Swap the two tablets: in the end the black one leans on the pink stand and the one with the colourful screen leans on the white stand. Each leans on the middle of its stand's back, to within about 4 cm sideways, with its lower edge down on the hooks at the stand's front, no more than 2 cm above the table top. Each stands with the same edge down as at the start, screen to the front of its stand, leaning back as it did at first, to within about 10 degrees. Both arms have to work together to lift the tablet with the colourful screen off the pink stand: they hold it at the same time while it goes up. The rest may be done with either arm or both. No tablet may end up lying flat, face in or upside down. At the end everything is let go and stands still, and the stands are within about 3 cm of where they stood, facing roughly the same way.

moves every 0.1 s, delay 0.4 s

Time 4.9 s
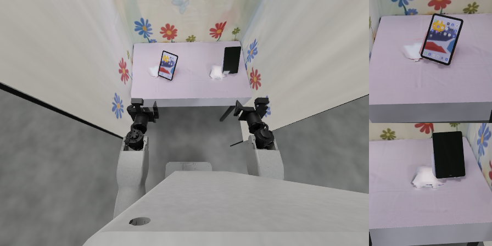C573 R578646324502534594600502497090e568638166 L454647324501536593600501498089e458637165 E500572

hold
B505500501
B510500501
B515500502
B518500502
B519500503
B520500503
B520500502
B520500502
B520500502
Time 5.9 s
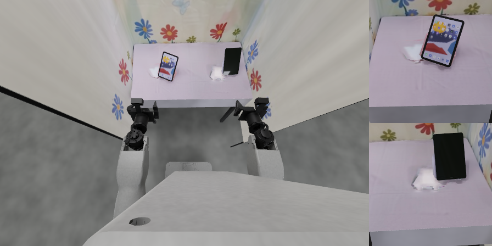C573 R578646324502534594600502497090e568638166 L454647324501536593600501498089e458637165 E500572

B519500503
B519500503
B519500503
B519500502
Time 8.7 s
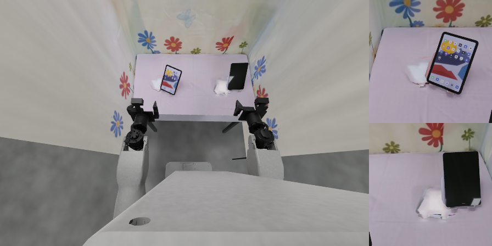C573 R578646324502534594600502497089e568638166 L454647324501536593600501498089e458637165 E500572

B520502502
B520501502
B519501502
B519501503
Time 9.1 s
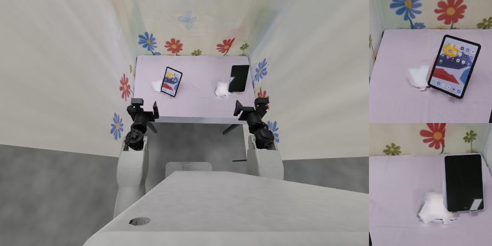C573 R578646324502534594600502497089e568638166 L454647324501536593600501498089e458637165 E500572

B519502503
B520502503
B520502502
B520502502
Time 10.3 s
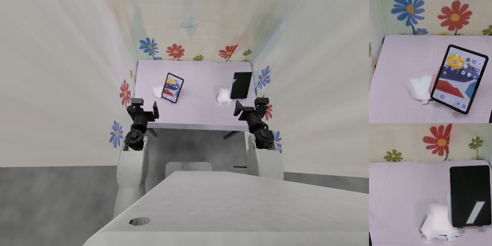C573 R578646324502534594600502497089e568638166 L454647324501536593600501498089e457637165 E500572

B520502503
B519502503
B519502502
B519501502
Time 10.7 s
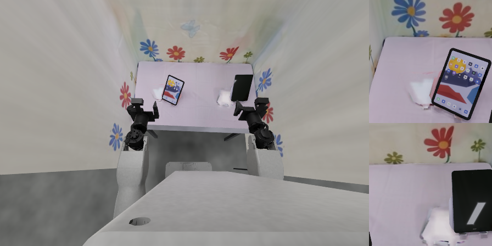C573 R578646324502534594600502497089e568638166 L454647324501536593600501498089e458637165 E500572

B520501502
B520501503
B520502503
B520502503
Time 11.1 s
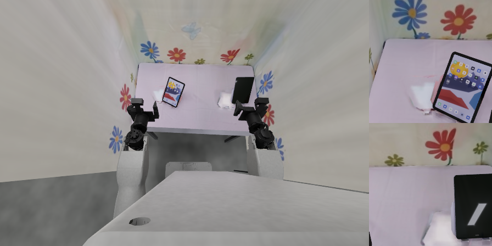C573 R578646324502534594600502497089e568638166 L454647324501536593600501498089e458637165 E500572

B520502502
B519502502
B519502502
B519502503
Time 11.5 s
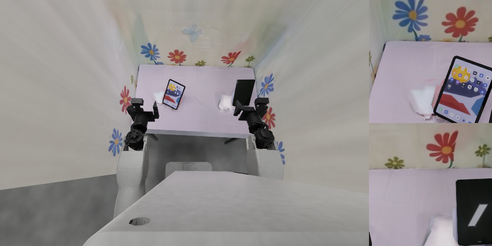C573 R578646324502534594600502497089e568638166 L454647324501536593600501498089e458637165 E500572

B520501503
B520501503
B520501502
B520502502
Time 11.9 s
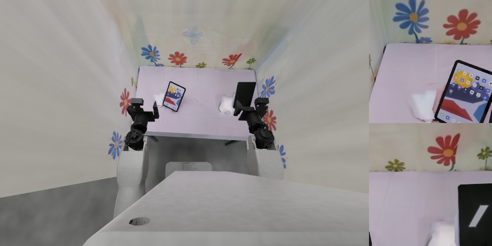C573 R578646324502534594600502497089e568638166 L454647324501536593600501498089e458637165 E500572

B519502502
B519502502
B519502503
B520502503
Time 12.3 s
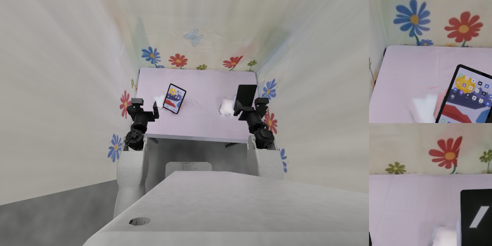C573 R578646324502534594600502497089e568638166 L454647324501536593600501498089e458637165 E500572

B520501503
B520501502
B520501502
B520502502
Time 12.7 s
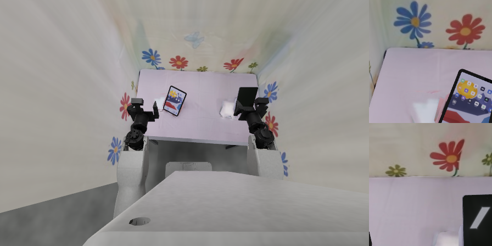C573 R578646324502534594600502497089e568638166 L454647324501536593600501498089e458637165 E500572

B520502502
B520502503
B519502503
B514502502
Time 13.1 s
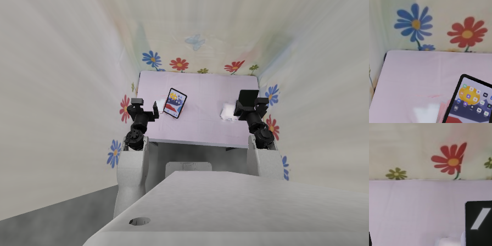C573 R578646324502534594600502497089e568638166 L454647324501536593600501498089e458637165 E500572

B509501501
B505501500
hold
hold
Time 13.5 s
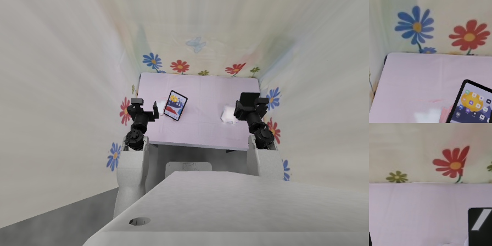C573 R578646324502534594600502497089e568638165 L454647324501536593600501498089e458637164 E500572

hold
hold
L501499500e500499500
L502499503501501501500e500500502
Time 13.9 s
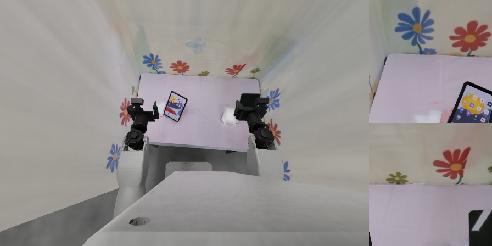C573 R578646324502534594600502497089e568638166 L454647324501536593600501498089e458637165 E500572

L505500507501503501500e500501506
L508501511502504502500e500503510
L511502515503505502500e500505513
L514503518503507503500e500506516
L516504520503508504500e500507519
L517504523504509505500e500507522
L521505525504511505500e500508524
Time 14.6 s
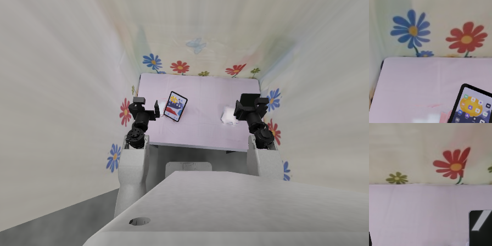C573 R578646324502534594600502497089e568638166 L456647326505534594600503494089e458638167 E500572

L523507526504512506500e500508527
L525507527504513506500e500508529
L527508527503514507500e500507531
L528510527503515508500e500507533
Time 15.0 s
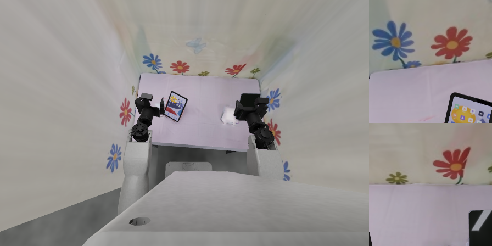C573 R578646324502534594600502497089e568638166 L463650334515531594598509482089e458641174 E500572

L530511527503516509500e500506535
L531513527503517510500e500505537
L530514525502517511500e500504538
L529516524501518511500e500503539
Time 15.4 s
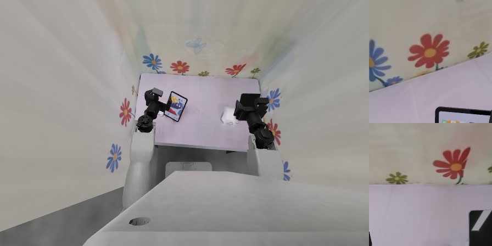C573 R578646324502534594600502497089e568638166 L474654344530529591591519464089e458644185 E500572

L529517522500519512500e500502540
L527519521500519513500e500500540
L524519519499519514500e500499540
L521521516498519514500e499497540
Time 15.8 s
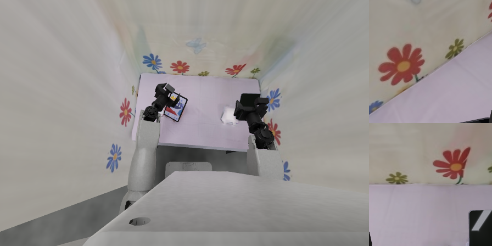C573 R578646324502534594600502497089e568638166 L487661352547533582575533443089e459646199 E500572

L517521515497519515500e499496540
L512522513497519515500e500495540
L507522512496518516500e500493539
L503521511495517516500e500492538
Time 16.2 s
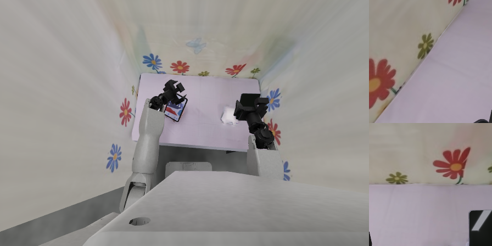C573 R578646324502534594600502497089e568638166 L499671359561545565549543424089e459647214 E500572

L500519510495517516500e500491537
L495517509495516516500e500490536
L490515508494515516500e500489534
L487513507494514516500e500489532
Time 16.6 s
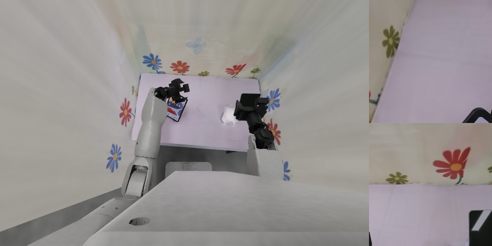C573 R578646324502534594600502497089e568638166 L503682362564563545517545412089e460645229 E500572

L484510508494513516500e500488530
L483508507494512515500e500488528
L481505507494510514500e500489525
L480503506495509513500e499489522
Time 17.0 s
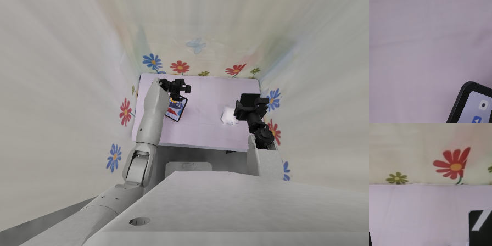C573 R578646324502534594600502497089e568638166 L501691363555580524486537408089e460642242 E500572

L481501505495508511500e499490520
L483500505496507510500e499491517
L484500505496506509500e500492515
L488499504497505507500e500493512
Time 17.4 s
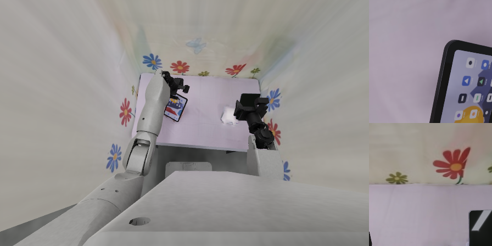C573 R578646324502534594600502497089e568638166 L494695365539592509464524410089e461638253 E500572

L491498503498503505500e500495508
L495498501499502503500e500497504
L498499500e500498502
hold
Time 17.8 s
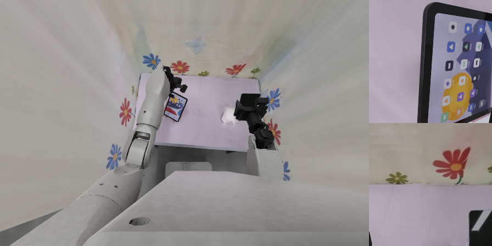C573 R578646324502534594600502497089e568638166 L488696366526596500454512412089e460635259 E500572

hold
hold
hold
R488509498501495499500 L501507500
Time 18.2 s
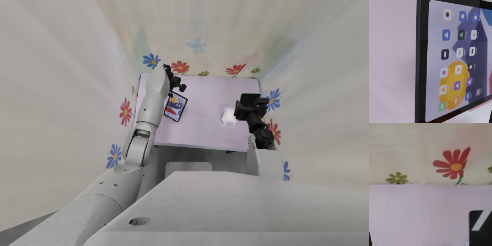C573 R578646324502534594600502497089e568638165 L486695367523597498451510413089e461634261 E500572

R477519495502490498500 L503515499499501502500
R471528491501488498500 L504520498
R483522492500492498500 L503513498
R483519494500492498500 L504510499500501501500
R477521494502490498500 L503512499
R471527493502488497500 L505515498499501501500e497497504
R482521494500492498500 L503511497e496497503
